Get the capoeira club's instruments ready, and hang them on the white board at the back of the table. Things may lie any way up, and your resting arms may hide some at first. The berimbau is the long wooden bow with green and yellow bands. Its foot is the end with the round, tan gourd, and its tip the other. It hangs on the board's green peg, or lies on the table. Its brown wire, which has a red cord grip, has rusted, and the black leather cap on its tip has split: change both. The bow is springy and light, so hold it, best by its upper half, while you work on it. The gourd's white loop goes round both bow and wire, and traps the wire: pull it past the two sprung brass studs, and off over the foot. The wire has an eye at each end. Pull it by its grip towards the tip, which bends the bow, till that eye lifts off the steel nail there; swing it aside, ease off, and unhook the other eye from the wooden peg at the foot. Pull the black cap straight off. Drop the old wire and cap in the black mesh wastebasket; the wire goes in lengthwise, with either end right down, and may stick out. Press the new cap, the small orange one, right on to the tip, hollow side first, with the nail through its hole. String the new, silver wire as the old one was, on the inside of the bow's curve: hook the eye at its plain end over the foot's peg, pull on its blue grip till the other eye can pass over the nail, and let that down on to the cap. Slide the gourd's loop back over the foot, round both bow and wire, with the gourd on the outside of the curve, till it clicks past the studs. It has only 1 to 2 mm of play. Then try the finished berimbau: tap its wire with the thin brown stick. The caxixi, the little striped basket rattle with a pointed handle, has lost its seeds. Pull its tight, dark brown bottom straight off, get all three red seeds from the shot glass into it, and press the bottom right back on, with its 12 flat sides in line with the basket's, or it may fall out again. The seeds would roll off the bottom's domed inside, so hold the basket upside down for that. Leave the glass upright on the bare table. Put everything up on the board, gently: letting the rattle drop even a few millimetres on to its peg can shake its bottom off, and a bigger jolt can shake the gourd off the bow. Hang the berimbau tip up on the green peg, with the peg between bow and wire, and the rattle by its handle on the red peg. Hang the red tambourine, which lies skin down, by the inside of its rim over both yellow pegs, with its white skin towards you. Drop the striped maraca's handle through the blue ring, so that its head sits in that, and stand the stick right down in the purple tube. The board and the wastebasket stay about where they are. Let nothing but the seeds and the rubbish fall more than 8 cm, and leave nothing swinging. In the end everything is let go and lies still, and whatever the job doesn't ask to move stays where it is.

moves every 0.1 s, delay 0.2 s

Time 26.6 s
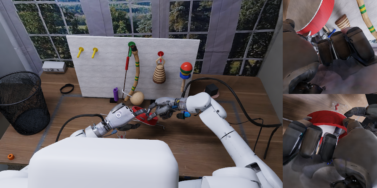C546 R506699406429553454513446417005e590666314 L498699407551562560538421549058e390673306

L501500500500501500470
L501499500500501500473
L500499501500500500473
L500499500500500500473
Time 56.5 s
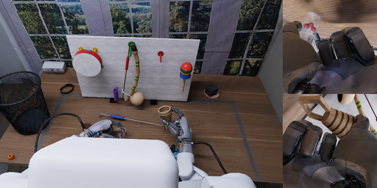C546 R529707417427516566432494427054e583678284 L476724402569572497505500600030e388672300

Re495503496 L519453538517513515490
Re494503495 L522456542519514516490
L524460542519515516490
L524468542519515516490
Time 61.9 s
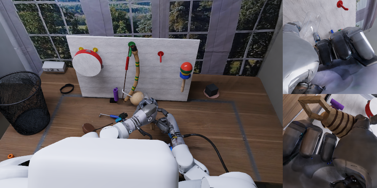C546 R510707417409507541459471414054e583678289 L504688426489501599592463511030e395668322

L452513490492492477490
L447521484491491474490
L444524482491490473490
L444525481491490473490
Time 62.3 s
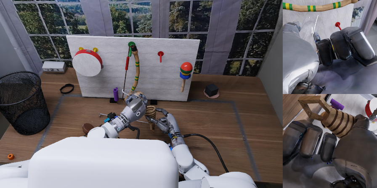C546 R510707417409507541459471414054e583678289 L487687424482515597574437523030e390669314

L445524481491490472490
L445523482491490473490
L446522481491490473490
L447520481491491473490
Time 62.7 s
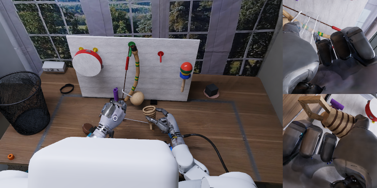C546 R510707417409507541459471414054e583678289 L465695418479536591538417542030e385670300

L448518481491491473490
L447516481492490473490
L448515481493490473490
L448515481492491473490
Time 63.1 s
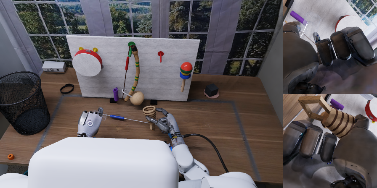C546 R510707417409507541459471414054e583678289 L443704412486556582496417556030e381668288

L447514482492491473490
L446512483493491473490
L446513483493491473490
L445513483493491473490
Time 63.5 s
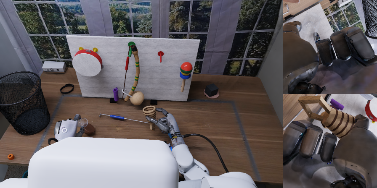C546 R510707417409507541459471414054e583678289 L422711405502569572457435563030e378663276

L443514483492490473490e501489465
L443514483492490474490e505492466
L441514482493489473490
L441513483493489473490
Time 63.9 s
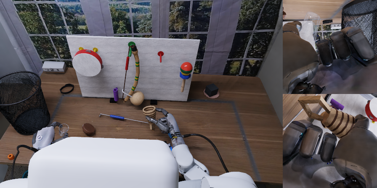C546 R510707417409507541459471414054e583678289 L401718399522573564429467562030e376658265

L451517486494492478490
L461520489496494484490
L479519495498496492490
L492515499
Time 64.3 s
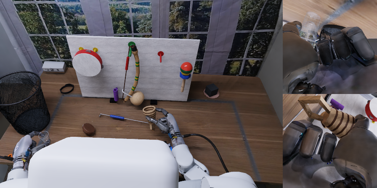C546 R510707417409507541459471414054e583678289 L382726393539569561416499555030e377657258

L502505503
L501500502
L501497502501500500537
L500497502501500500537
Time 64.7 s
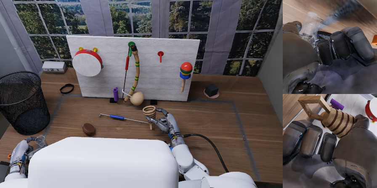C546 R510707417409507541459471414054e583678289 L380731392539569560415501553030e378659259

L500498502500500500526
L501498502
L501497502
L501498502
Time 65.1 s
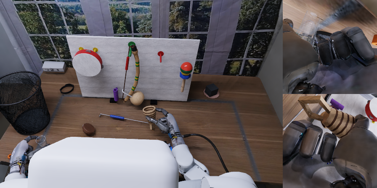C546 R510707417409507541459471414054e583678289 L380730392538570561415501553061e378659259

L500498501
hold
L501498501
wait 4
R500500500502500496490 L495491493
R501500501504499493490 L491483486
R501500501504499493490 L494476484499502501526
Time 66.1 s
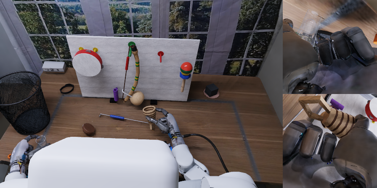C546 R510707417409508541459472413054e583678289 L380729392539569561415501553061e378656257

R501500501504499494490 L500472486498504502526
R500501500502499497490 L522475504496510505511
L543480521494515508500
L556484531493517509500
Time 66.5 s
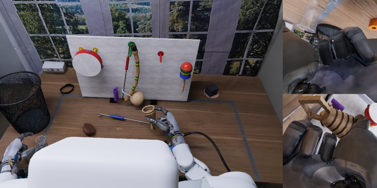C546 R510707417409513540458480411054e584678290 L381720388540573556418501558086e374649256

L557488534493517509500
L558495534493518509500
L558500535493518509500
L553506532494516508500
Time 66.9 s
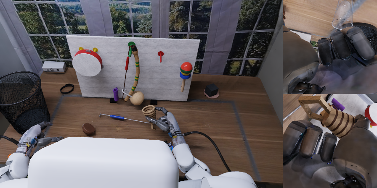C546 R510707417409514540458480411054e584677290 L403717399541583537435499576087e368645269

L547508529495514507500e503514545
L535509523497510505500e507520530
L526506519498507503500
L512503511499504501500
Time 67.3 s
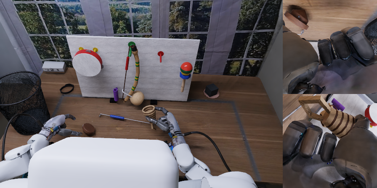C546 R510707417409514540458480411054e584677290 L421721409538590522451500587087e367646286

L504499506
L500499502
hold
hold
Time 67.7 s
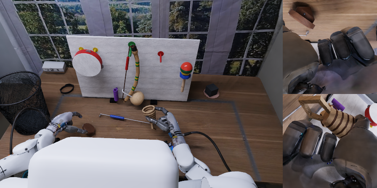C546 R510707417409514540458480411054e584677290 L424722411537591519454500589087e368649290

hold
L504509503500501500500
L508519505500503500500
L511525505500503500500
L511525505
L509518504
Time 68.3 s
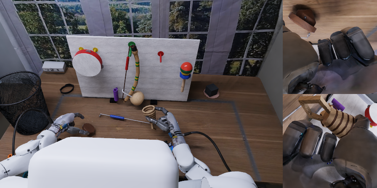C546 R510707417409514540458480411054e584677290 L427728413538591519456500590087e370653292

L506512503
L502504502500501500460
L501501501500501500460
L500500501500500500460
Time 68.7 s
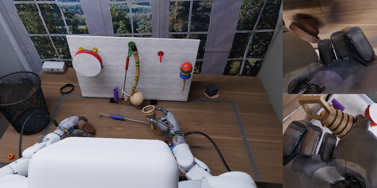C546 R510707417409514540458480411054e584677290 L429733414538591518457500590064e373657293

L500500501500500500460
L500500501501500500460
L499500501501500500460
hold
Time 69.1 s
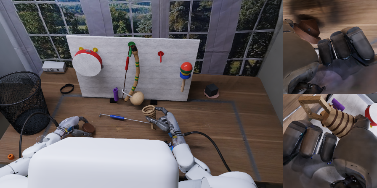C546 R510707417409514540458480411054e584677290 L429733414538591518457500590061e373657293

hold
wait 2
L501487500
L501474500
L517463503500501494490
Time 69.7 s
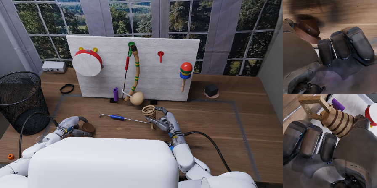C546 R510707417409514540458480411054e584677290 L429732414538591518457500590061e373657293

L532460506499503487490
L549462508499504481490
L557464512500504478490
L563464513500504476490
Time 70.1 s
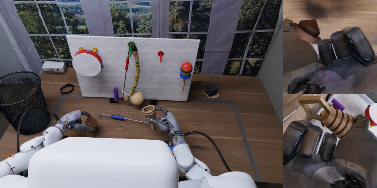C546 R510707417409514540458480411054e584677290 L440719415553584515460509591061e373657294

L563465513500504475490
L563466512500504475490
L562466512500504475490
L563467512499505475490
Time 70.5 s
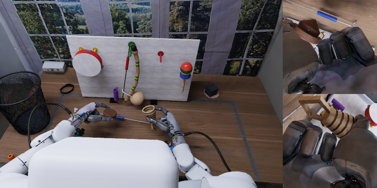C546 R510707417409514540458480411054e584677290 L463707418576564511469521593061e380665298

L563467512499505476490
L563467511499504476490
L563467510499504476490
L547485505499504483490
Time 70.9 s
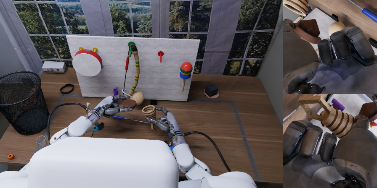C546 R510707417409514540458480411054e584677290 L487694422594534505484531594061e394675304

L530501500500502491490
L514514497500500497490
L509516494
L504511496
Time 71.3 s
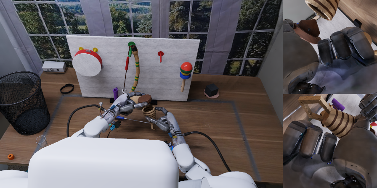C546 R510707417409514540458480411054e584677290 L504691423599515501494534594061e406681308

L502505498
hold
hold
hold
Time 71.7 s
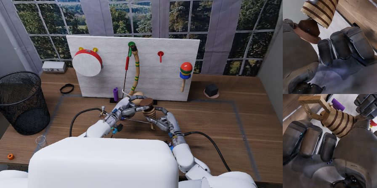C546 R510707417409514540458480411054e584677290 L505694422599515501494534594061e408682308

L501503499499502499490
L501506497
L501508498
L502507497
L503507497
L502506497
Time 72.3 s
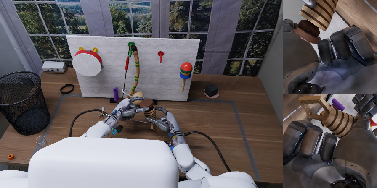C546 R510707417409514540458480411054e584677290 L505696421599514499496535594061e408682308

L502507497
L503508497
L502506498
L502506498
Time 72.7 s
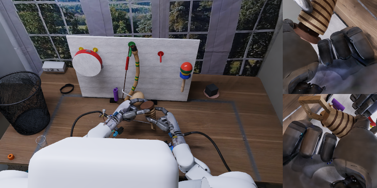C546 R510707417409514540458480411054e584677290 L506698420599514499496534594061e409683307

L503507497
L503508497
L502506497
L502505497
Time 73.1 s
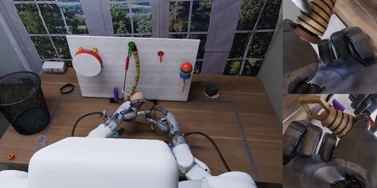C546 R510708417409514540458480411054e584677290 L506699420599513500496534594061e410683307

L502505497
L502505497
L502505497
L501504497
L501503498
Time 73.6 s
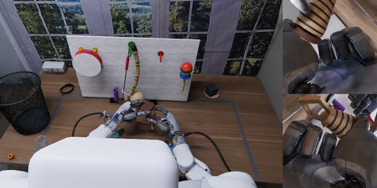C546 R510708417409514539458480411054e584677290 L507700420599513500496534594061e410683307

hold
hold
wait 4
L500501499500501500531
L500501499500501500531
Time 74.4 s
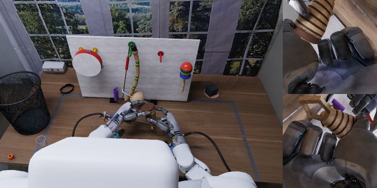C546 R510708417409514539458480411054e584677290 L507700419599513499496534594061e410683307

L501500500500500500522
L499497502
L499497502
L499497502
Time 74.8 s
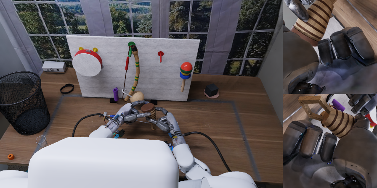C546 R510708417409514539458480411054e584677290 L507701419599514498497535594086e410683307

L498498502
L499497502
L499498501
L499498501
L499498501
L499498501
L499498501
L499499501
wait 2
L487498501
L475496501
R502496497504498492490 L460493497500499503500
R503493495509496485490 L452490492500497505500
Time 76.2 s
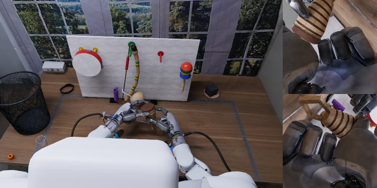C546 R510708417409514539458480411054e585677290 L503700419599514499497535594086e406682305

R504489494514494479490 L445489482499494511500
R504487494516493475490 L442490473499492515500
R504486496517493474490 L441493470499493515460
R503486498517493474490 L440499471499493514460
